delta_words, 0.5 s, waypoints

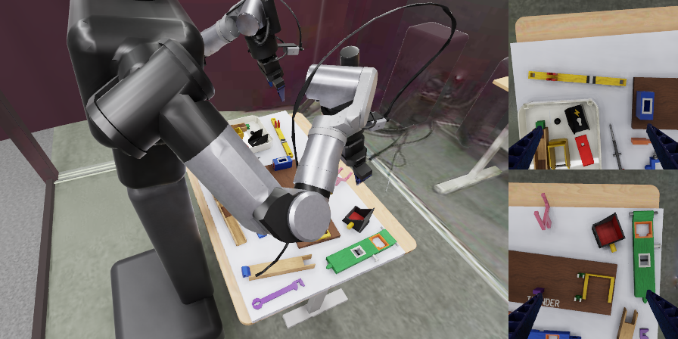R 239 558 537, 32 93 18, 43 3 -90, 103. L 79 563 920, 35 93 10, 33 -2 -94, 103. Camera 821, 0 72 69, 100 0 0

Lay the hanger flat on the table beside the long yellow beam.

R left 25 up 39 away 3 tipnear 10 cw 3 tipleft 19 L left 17 up 45 near 12 tipnear 6 ccw 3 tipleft 20
